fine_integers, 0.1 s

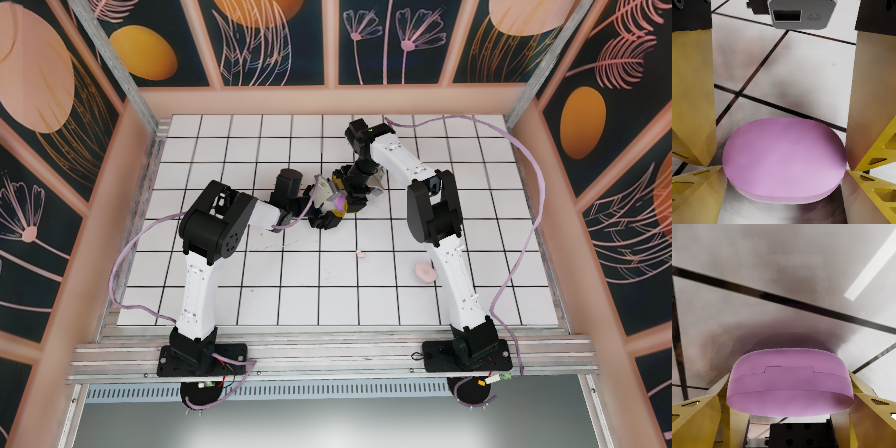R 424 -26 33, -16 44 -89, -94 -35 0, 66. L 416 -10 12, 32 -82 -47, -93 -36 -1, 58. Camera -164 1 953, 48 -1 -88, -2 -100 0
42406,-2622,3321,-23040,16070,5667,6614,41608,-960,1242,18836,-13008,11329,5821

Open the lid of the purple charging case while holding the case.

42234,-2803,3266,-23103,16163,5732,6048,41608,-961,1243,18836,-13008,11329,5111
